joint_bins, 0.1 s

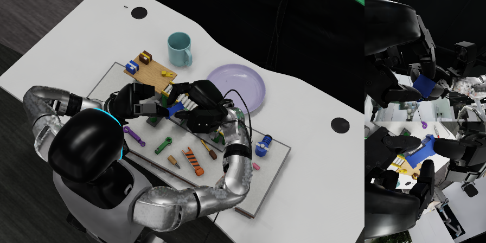R joints -60 -42 56 26 28 -38 24, 279 7 271, -50 61 -62, 32 79 52, 24, tips -9 69 131, -8 103 129, -48 45 62. L joints -41 61 -75 -18 40 9 76, 258 24 265, 63 -73 -26, 21 48 -85, 27, tips 5 -72 131, 6 -102 130, -40 -46 63. Camera -286 -384 1383, 42 27 -86, 55 -84 0

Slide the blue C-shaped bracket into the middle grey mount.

128 128 128 128 128 128 128 49 128 128 128 128 128 128 128 128 128 128 128 128 128 128 128 128 0 128 128 128 128 128 128 128 128 128
